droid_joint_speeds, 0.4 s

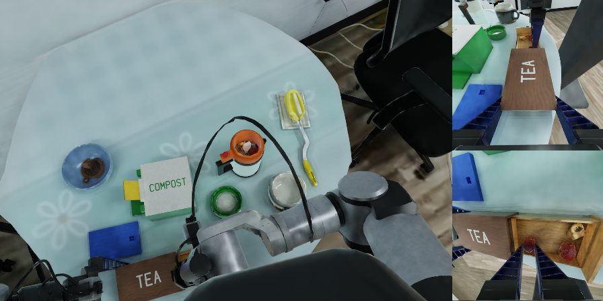R joints -57 -22 78 -112 -46 74 7, 181 82 20, 4 30 -95, 4 -95 -30, 24. L joints -41 82 -97 -90 1 -44 64, 195 238 21, 2 -82 -57, -100 -3 0, 92. Camera 148 7 867, 37 -9 -92, -23 -97 0

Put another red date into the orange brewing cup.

[-0.02, -0.03, -0.03, -0.07, -0.03, 0.04, 0.02, 0.92, 0.00, 0.00, 0.00, 0.00, 0.00, 0.00, 0.00, 0.24]
